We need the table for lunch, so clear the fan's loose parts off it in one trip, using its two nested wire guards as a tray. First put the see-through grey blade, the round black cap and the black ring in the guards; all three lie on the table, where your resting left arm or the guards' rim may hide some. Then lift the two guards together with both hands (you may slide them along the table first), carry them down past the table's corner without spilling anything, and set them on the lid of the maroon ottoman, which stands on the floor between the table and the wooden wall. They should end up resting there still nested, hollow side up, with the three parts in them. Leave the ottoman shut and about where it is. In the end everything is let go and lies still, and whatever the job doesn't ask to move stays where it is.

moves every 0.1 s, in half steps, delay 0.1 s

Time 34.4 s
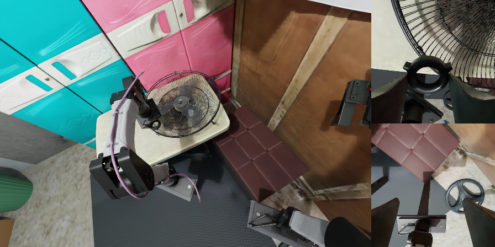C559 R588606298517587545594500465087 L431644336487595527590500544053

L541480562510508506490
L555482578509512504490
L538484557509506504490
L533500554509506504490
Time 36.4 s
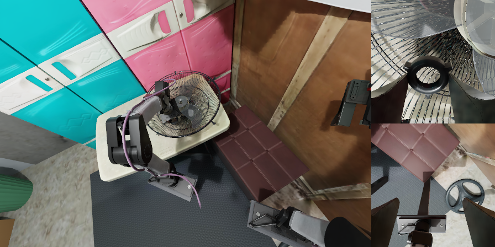C559 R588606298517587545594500465087 L444670353490594533595499531053

L504518501
L504512499499500504522
L504506499499500504522
L504502501501500504519
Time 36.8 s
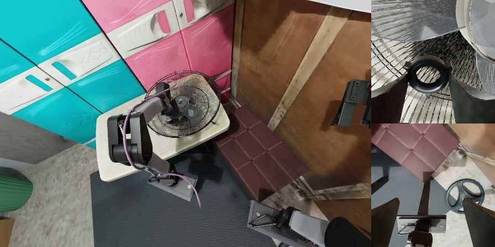C559 R588606298517587545594500465087 L444672353490594532595499531064

L504502501
L504502501
L504500501
L505500503
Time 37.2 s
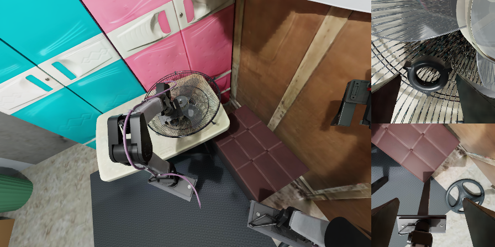C559 R588606298517587545594500465087 L444673353490594532595499531074

hold
hold
hold
hold
hold
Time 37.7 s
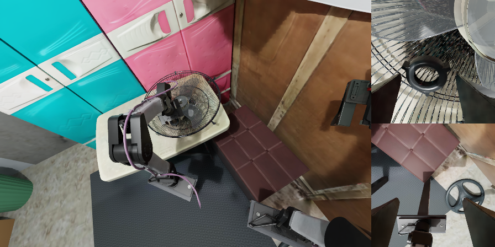C559 R588606298517587545594500465087 L445673353490594532595500531074

hold
hold
hold
hold
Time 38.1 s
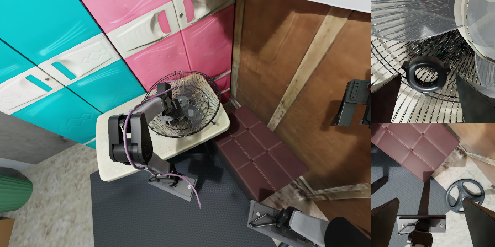C559 R588606298517587545594500465087 L445673353489594532595501532074

R477512517504502499500 L499488506500498502500
R456524533508502500500 L500476510502496502500
R435532539508504500500 L500466516502494502500
R450520522506508501500 L500464525506496501500
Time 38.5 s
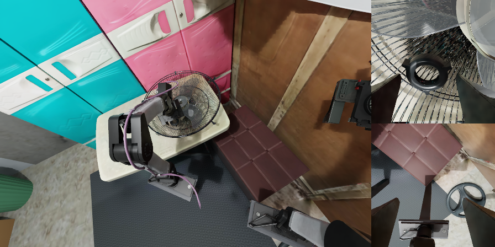C559 R584609303516586548594501467087 L445672352488594531595502533074

R452516521510512500492 L500450525508494500500
R451520528512512497492 L500442516506494501500
R438528533512512499495 L500430516509492502500
R455522520508512500500 L501436520513492501500
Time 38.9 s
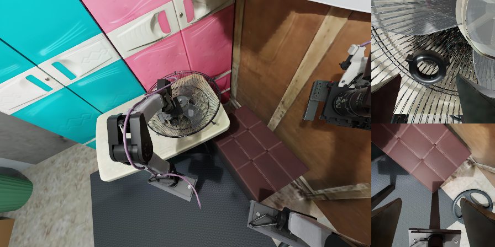C559 R574614309516584553594502467080 L445668353486595529594503535074

R458522522508514500495 L499430521515492501500
R453520529510514498495 L498424517513492501500
R441526536512512497500 L498416519515490501500
R458520524510512498500 L499428521515492501500
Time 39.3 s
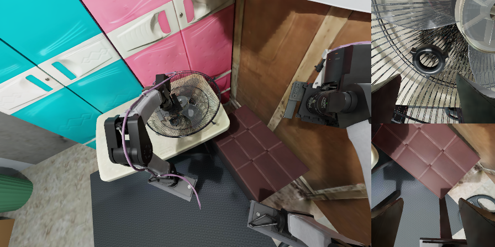C559 R565618316517581556594504466076 L445661353484595529592504539074

R462522523508514498495 L491432523515492501500
R458524530510514498495 L483434524513490501500
R443532540512512497500 L476428528513488503500
R461532527506512499500 L477440526513490503500
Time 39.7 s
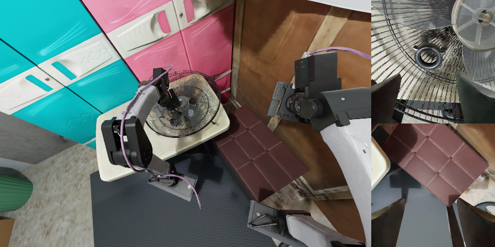C559 R556621322518577561593506465071 L444654355482594531591503542074

R464538529504512499495 L465456528511488502500
R459538536507514496495 L453468529509488502500
R444542544507512496500 L445472537509486502500
R459540528503512497500 L455478529505490503500
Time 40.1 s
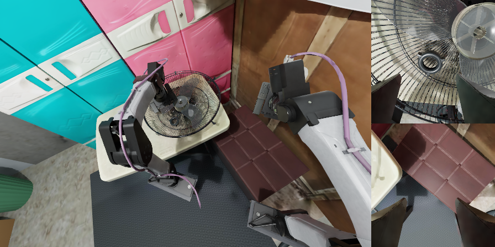C559 R547626328519573565593508464067 L440649359480592534588502547074

R464538529505512497495 L456480531505492503500
R459536536507512496495 L450482534507494503500
R446542543509510496500 L443482538507492503500
R462540529505510497500 L454482531507496503500
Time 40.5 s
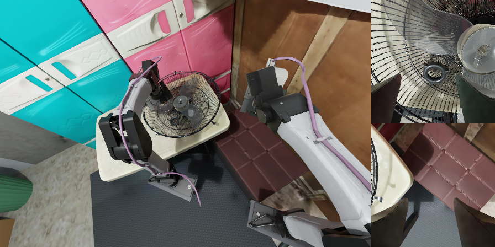C559 R538630334520570568592510462062 L434649363477592533585502552074

R464538529505512497495 L456482533507496503500
R459536536507512496495 L453480535507496503500
R444542544509510496500 L444482542507494503500
R459532534507510496500 L454482533507496503500
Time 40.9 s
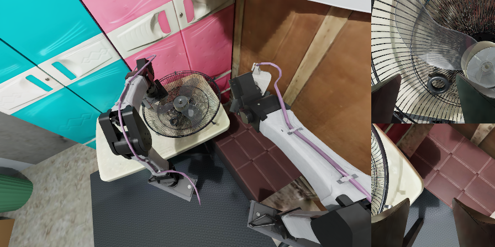C559 R530637340522568570591511461058 L428649368475591533583503555074

R459522536511510495495 L456482533507496503500
R455516545516512496495 L453480535507496503500
R441520555516510498500 L444482542507494503500
R456516541512510497500 L452484532507496503500
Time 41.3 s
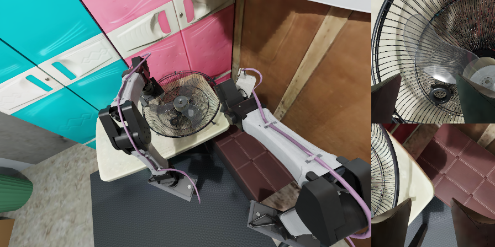C559 R522643346523565572591512460053 L423648372473590533581503558074

R458516540514510497495 L454484531507496503500
R453516548518510498495 L450482534507496503500
R441522555518510498500 L443480540507494503500
R457522536512508497500 L453484529505494503500
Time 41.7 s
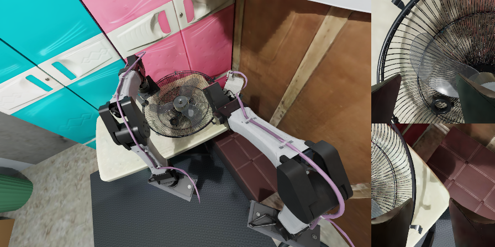C559 R513648353525561575590514459049 L416649377471590534579502561074

R468532530510508498500 L444484533505494503500
R474538529510508500500 L432484542507492505500
R482530521508508498500 L440484532505492503500
R486540511503506497500 L441488528503492503505
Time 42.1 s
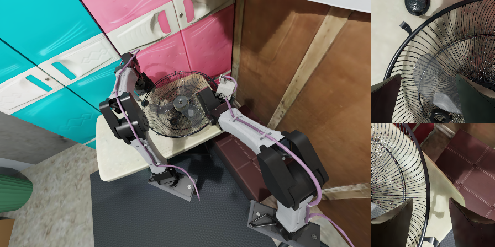C559 R508655357526558577590515458049 L409648383469589535576502565074

R488536511506506499500 L443484529505494503505
R492542508503506497500 L440484532505492505500
R498542498499504496500 L453486517503494503500
R499544494499504494500 L458488514
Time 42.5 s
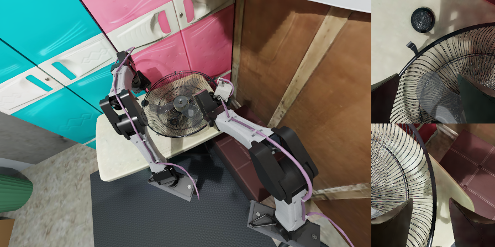C559 R506659359526557578589517458049 L403648388467588535574501568079

R499538494 L462486513503496503500
R499540494499504494500 L458486516503496503500
R498540492499504494500 L461486511
R498538492499504494500 L463486510503496503500
